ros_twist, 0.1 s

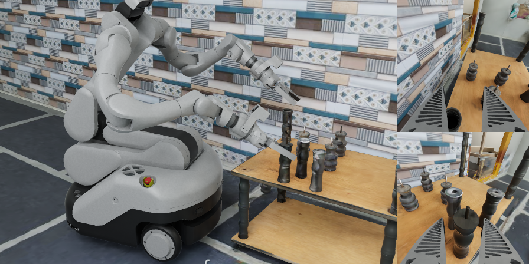R 629 -55 473, 76 37 -53, 48 -87 9, 86. L 582 336 562, 80 -6 -59, 0 -100 9, 85. Base. Camera 871 -1616 1118, -33 88 -34, 93 36 0

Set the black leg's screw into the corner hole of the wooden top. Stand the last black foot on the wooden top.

right_twist: {linear: {x: -0.014, y: 0.017, z: -0.028}, angular: {x: 0.10, y: -0.21, z: 0.05}}
right_gripper: {position: 0.087}
left_twist: {linear: {x: -0.133, y: 0.056, z: 0.006}, angular: {x: -0.14, y: 0.00, z: 0.20}}
left_gripper: {position: 0.086}
cmd_vel: {linear: {x: 0.000, y: 0.000}, angular: {z: 0.00}}
